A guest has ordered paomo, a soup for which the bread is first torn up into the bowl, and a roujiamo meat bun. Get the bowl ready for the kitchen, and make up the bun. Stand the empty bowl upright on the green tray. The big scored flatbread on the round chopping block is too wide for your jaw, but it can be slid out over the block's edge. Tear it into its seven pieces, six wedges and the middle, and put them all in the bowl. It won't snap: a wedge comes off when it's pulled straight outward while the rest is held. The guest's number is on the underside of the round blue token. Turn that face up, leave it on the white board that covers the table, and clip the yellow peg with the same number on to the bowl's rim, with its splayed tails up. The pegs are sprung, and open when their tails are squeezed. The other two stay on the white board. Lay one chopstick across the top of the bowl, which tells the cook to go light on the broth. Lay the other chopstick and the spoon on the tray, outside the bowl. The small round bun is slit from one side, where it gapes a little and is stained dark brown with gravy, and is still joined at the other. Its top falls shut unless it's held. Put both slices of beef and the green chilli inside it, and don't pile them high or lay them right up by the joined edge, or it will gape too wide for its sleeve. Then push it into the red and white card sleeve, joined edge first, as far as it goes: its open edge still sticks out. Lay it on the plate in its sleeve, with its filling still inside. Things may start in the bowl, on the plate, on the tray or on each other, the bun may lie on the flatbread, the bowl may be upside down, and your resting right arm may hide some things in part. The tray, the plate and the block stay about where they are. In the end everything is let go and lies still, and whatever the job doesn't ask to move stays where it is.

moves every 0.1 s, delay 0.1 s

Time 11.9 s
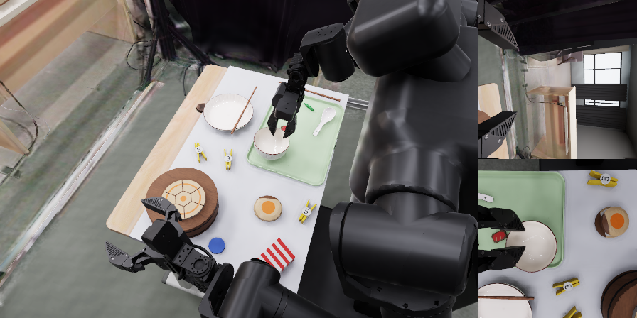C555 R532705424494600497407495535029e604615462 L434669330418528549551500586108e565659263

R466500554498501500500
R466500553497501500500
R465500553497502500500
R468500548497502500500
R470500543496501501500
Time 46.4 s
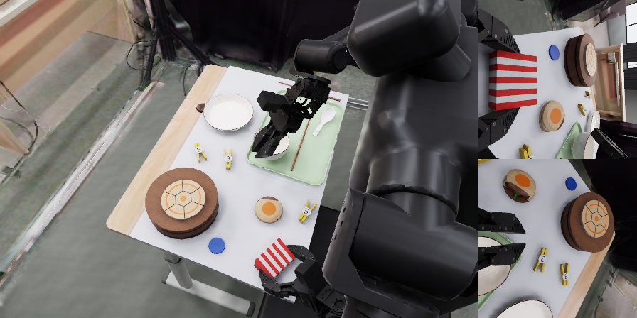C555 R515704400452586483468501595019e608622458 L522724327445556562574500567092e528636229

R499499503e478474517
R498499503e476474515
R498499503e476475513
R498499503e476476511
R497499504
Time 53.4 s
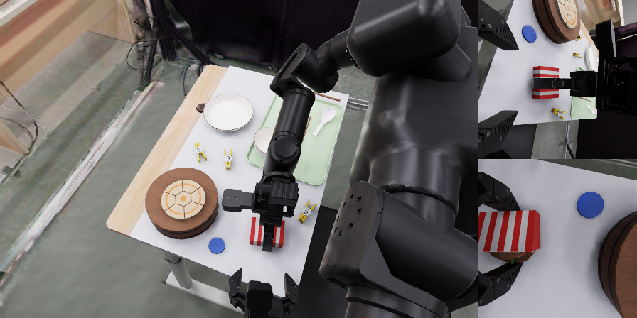C555 R522729347500600500512500599089e551644423 L517713317508557582599501490105e516610220

L504498501
L502499500
hold
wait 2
R499488504 L494500504495500500493
R498476507 L487500508489500501493
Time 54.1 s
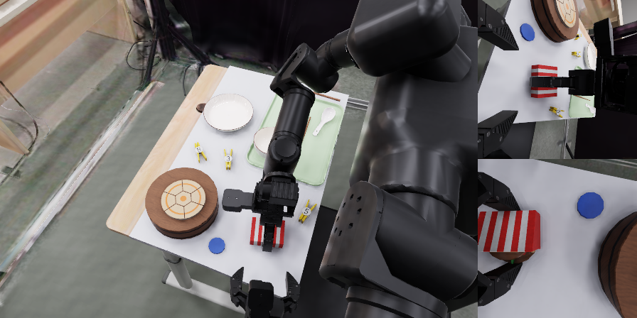C555 R522728347500600501512499599089e551643424 L517714317509558581599500490105e515610220

R491474525 L476495517483500503483
R486478543e495470539 L471494521478501503486
R482480558e497462546 L469490526479501503479
R487487537 L478490521487501503484
R488487537 L479491520487501503490
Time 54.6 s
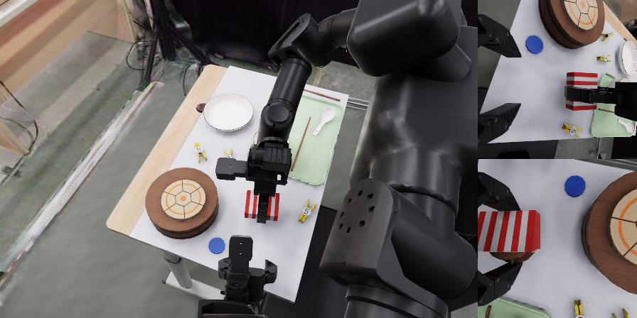C555 R518718364500600500513500599089e551632438 L506714323507583556599499490082e511607222

R495491522 L484497511488500502500
R486488539e503473524 L477491521487501504500
R493491523e499478516 L482498510487500502500
R487487540 L474491522485502504500
R488484548 L470497517477500504494
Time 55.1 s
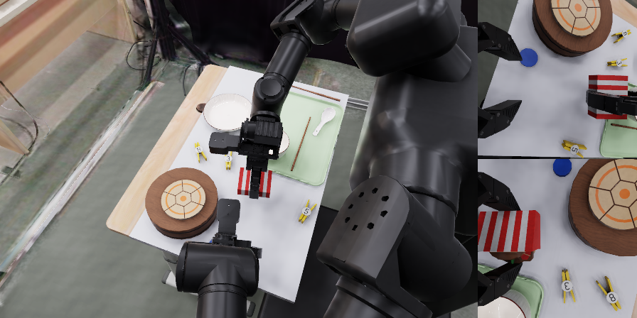C555 R514712380500600499511501599089e554620450 L498715328505596527599497490075e499618238

R481480563501500500490 L463492527477501505494
R479485564 L470499519483500504495
R479492564 L478506513489499503500
R481497566 L487507502493499502500
R480499566 L492502500
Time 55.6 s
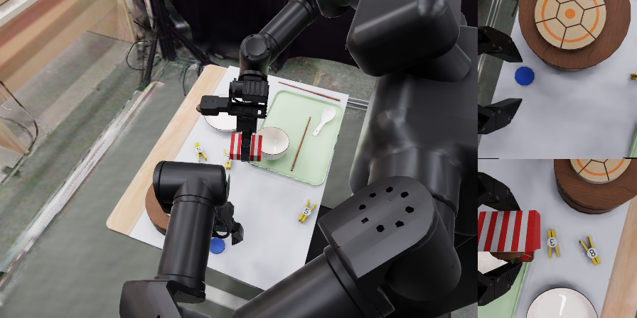C555 R507707408501600499510501600089e560609459 L487715336501600501599500490070e485625265

R481502566 L498501499e493489502
R481504565 L500500500e492486502
R482507565 L495499499
R481509564 L497500499
R483510560
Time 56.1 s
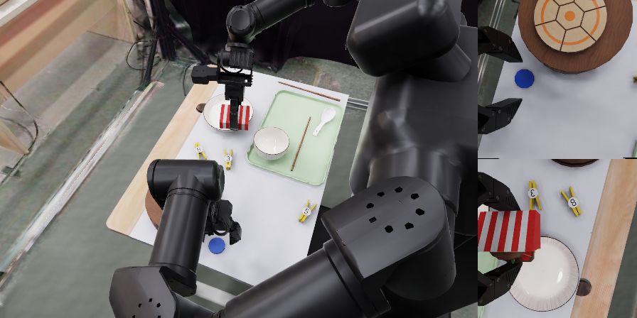C555 R498709440500600500510500599089e561604461 L486715336500600500599500490070e482621268

R484510555 Le494487502
R489516540 Le492483502
R493523526 L494499498
R499527511 L497500499
R502528504
